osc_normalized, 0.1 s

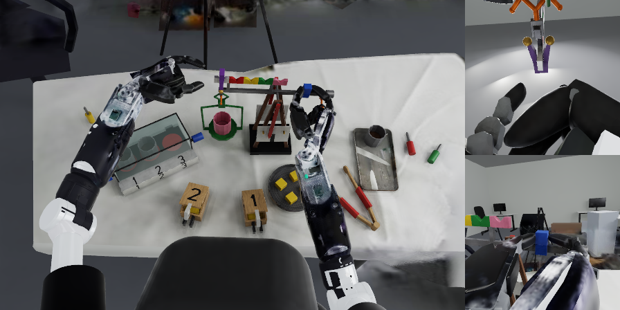R 532 -146 216, 97 18 18, 19 -98 -5, 15, tips 20 4 147, 12 46 144, 0 30 93, -13 21 91, -33 33 93. L 529 76 259, -3 -92 39, 100 0 6, 36, tips 19 8 148, 29 65 138, 28 31 78, 40 30 74, 52 32 72. Camera 2 2 895, 48 1 -88, 1 -100 0

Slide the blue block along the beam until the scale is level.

[0.000, 0.018, 0.009, -0.028, 0.001, -0.002, 1.00, 0.000, 0.000, 0.000, 0.000, 0.000, 0.000, 0.000, 0.000, 0.000, 0.000, 0.000, 0.000, 0.000, 0.000, 0.000, 0.000, 0.000, 0.000, 0.000, 0.000, 0.000, 0.07, 0.000, 0.000, 0.000, 0.000, 0.000, 0.000, 0.000, 0.000, 0.000, 0.000, 0.000, 0.000, 0.000, 0.000, 0.000]
